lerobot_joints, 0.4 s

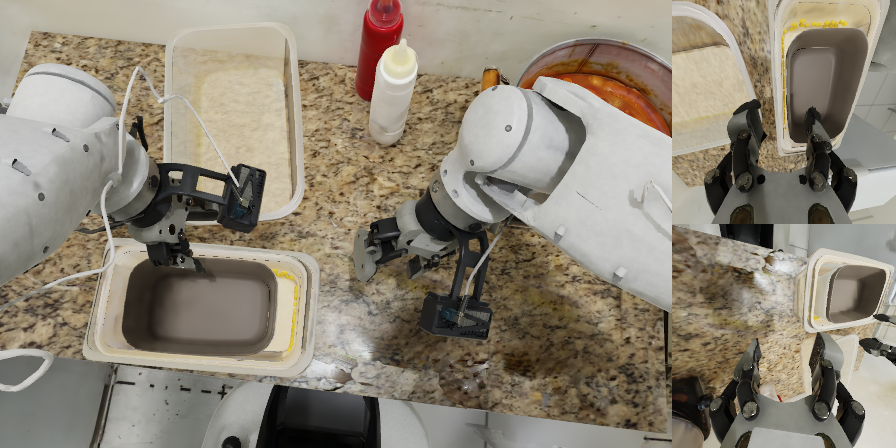R joints 50 -70 -51 -92 -95 -20 -66, 341 -55 171, -39 38 -84, -5 90 43, 70. L joints 109 96 -86 -109 1 -52 25, 345 180 156, -13 -27 -95, -99 -5 15, 55. Camera 239 -9 771, 24 3 -97, 13 -99 0
{"right_j1.pos": 50.0, "right_j2.pos": -69.9, "right_j3.pos": -50.9, "right_j4.pos": -92.1, "right_j5.pos": -95.3, "right_j6.pos": -20.4, "right_j7.pos": -66.3, "right_grip.pos": 58, "left_j1.pos": 109.0, "left_j2.pos": 96.1, "left_j3.pos": -85.8, "left_j4.pos": -109.0, "left_j5.pos": 0.5, "left_j6.pos": -51.8, "left_j7.pos": 24.8, "left_grip.pos": 45}

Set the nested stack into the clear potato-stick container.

{"right_j1.pos": 50.0, "right_j2.pos": -69.9, "right_j3.pos": -50.9, "right_j4.pos": -92.1, "right_j5.pos": -95.3, "right_j6.pos": -20.5, "right_j7.pos": -66.2, "right_grip.pos": 58, "left_j1.pos": 114.7, "left_j2.pos": 96.6, "left_j3.pos": -85.9, "left_j4.pos": -110.6, "left_j5.pos": -1.0, "left_j6.pos": -44.6, "left_j7.pos": 24.5, "left_grip.pos": 47}
